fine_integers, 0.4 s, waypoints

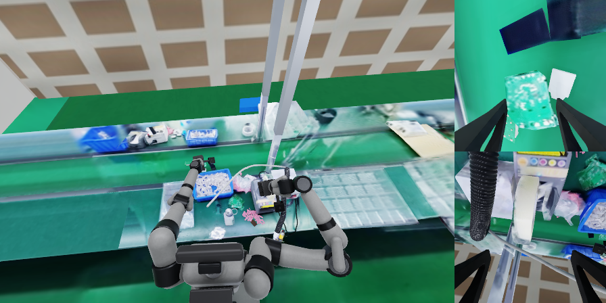R 340 -270 312, 51 -7 -86, -9 99 -13, 89. L 677 129 40, 43 -1 -90, -89 -14 -43, 55. Camera -117 -59 1160, 63 0 -78, -4 -100 -3
33965,-26989,31231,-1674,26028,-1431,8946,67748,12929,4018,-21256,18465,-4960,5482

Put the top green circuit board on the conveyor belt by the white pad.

33964,-26989,31230,-1675,26038,-1429,8933,67762,12328,3370,-21134,18511,-4991,5250
